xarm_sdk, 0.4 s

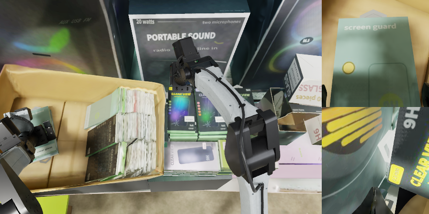R 524 -51 833, 44 22 -87, -89 4 -45, 0. L 380 454 768, 64 22 -73, 31 -95 -1, 97. Camera 48 23 1537, 47 -3 -88, -5 -100 0
right.set_servo_cartesian([524.2, -51.1, 832.6, -152.8, 12.6, -86.2])
right.set_gripper_position(0)
left.set_servo_cartesian([380.0, 454.0, 768.4, -179.2, -42.9, 17.6])
left.set_gripper_position(843)

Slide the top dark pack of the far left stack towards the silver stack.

right.set_servo_cartesian([539.0, -51.1, 805.3, -153.8, 12.9, -87.4])
left.set_servo_cartesian([380.9, 454.1, 771.2, -180.8, -41.5, 17.5])
left.set_gripper_position(850)
